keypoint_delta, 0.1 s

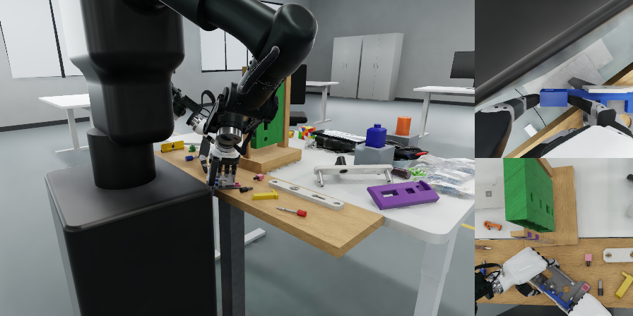R -78 322 760, -26 96 -2, -7 1 100, 30, tips -3 111 204, -4 161 211, -13 120 143, -34 125 145, -52 130 146. L -56 322 911, 3 86 -50, 100 0 6, 81, tips 10 84 207, 12 185 215, 20 120 144, 41 126 145, 59 131 145. Camera 348, 0 30 95, 100 1 0

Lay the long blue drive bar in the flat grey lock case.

R500500505498500530502499470t500500500i500500500 L500500500454500497546500502t500500500i500500500
